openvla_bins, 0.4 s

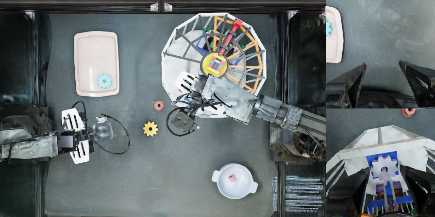R 103 -45 767, -2 1 100, -82 -58 -1, 52. L -237 70 797, 12 -6 99, 23 97 3, 60. Camera 897, 1 3 -100

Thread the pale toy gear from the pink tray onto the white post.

128 128 128 128 128 128 165 126 128 128 128 129 128 248
